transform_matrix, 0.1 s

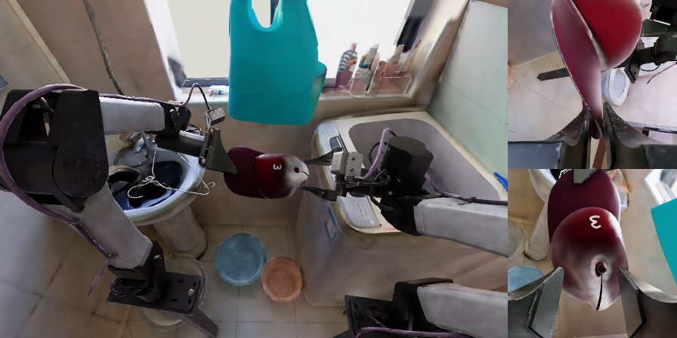R 254 -63 641, 21 97 -9, 82 -12 56, 60. L 272 127 624, 10 -93 -35, -53 -35 77, 12. Camera -107 5 1034, 68 11 -73, 13 -99 -3
right matrix: -0.538 0.817 0.208 0.254 0.188 -0.125 0.974 -0.063 0.822 0.563 -0.086 0.641; gripper: 0.060
left matrix: 0.840 -0.533 0.099 0.272 -0.111 -0.348 -0.931 0.127 0.530 0.771 -0.352 0.624; gripper: 0.012

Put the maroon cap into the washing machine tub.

right matrix: -0.582 0.794 0.173 0.275 0.191 -0.073 0.979 -0.047 0.790 0.603 -0.109 0.641
left matrix: 0.840 -0.533 0.099 0.272 -0.111 -0.347 -0.931 0.126 0.531 0.771 -0.351 0.625; gripper: 0.000
